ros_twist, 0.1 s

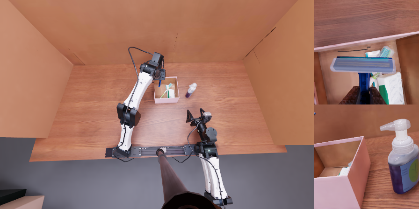R 239 -215 168, 97 18 -13, 15 -97 -21, 91. L 490 0 196, 39 -30 -87, -17 -95 24, 8. Camera 36 39 894, 33 -1 -94, -3 -100 0

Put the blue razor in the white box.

right_twist: {linear: {x: 0.000, y: 0.000, z: 0.000}, angular: {x: 0.00, y: 0.00, z: 0.00}}
right_gripper: {position: 0.091}
left_twist: {linear: {x: -0.045, y: -0.173, z: -0.107}, angular: {x: -0.20, y: 0.04, z: 0.22}}
left_gripper: {position: 0.002}
